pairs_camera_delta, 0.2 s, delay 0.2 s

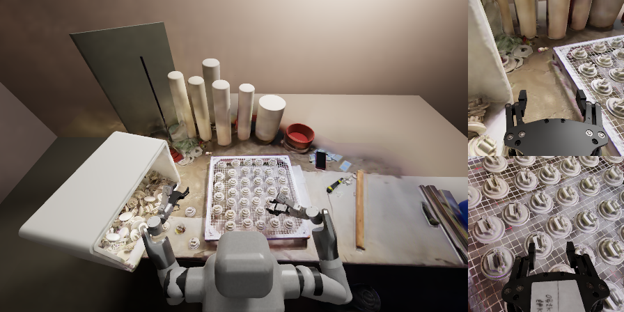R 211 289 1047, -69 1 72, 48 -74 47, 43. L -305 184 1048, 25 -58 78, 97 21 -15, 70. Camera 1158, 1 -63 -78

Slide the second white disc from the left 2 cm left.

R: position x=-53 y=+37 z=-1 rotation rx=-4.6 ry=-5.2 rz=-16.0 grip=-1
